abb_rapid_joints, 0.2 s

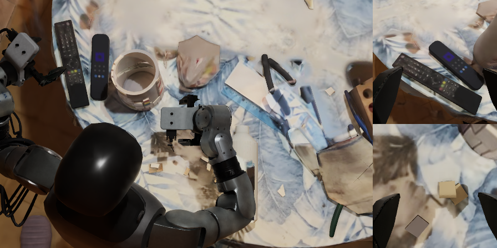R joints -47 -30 35 -8 -24 21 85, 240 -30 28, -8 45 -89, 91 40 12, 82. L joints -5 49 53 -43 1 84 -83, 223 281 164, 74 -30 -60, -37 -93 1, 82. Camera 31 -146 1291, 16 8 -98, 44 -90 0
T_ROB_R: MoveAbsJ [-46.8,-29.8,34.8,-8.3,-23.8,20.9,85.4], vmax, fine, tool0;
T_ROB_R: g_MoveTo 81.8;
T_ROB_L: MoveAbsJ [-4.8,49.2,52.9,-42.6,1.1,84.2,-82.5], vmax, fine, tool0;
T_ROB_L: g_MoveTo 81.8;

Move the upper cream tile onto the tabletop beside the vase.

T_ROB_R: MoveAbsJ [-47.9,-29.4,34.7,-8.7,-24.4,21.1,85.6], vmax, fine, tool0;
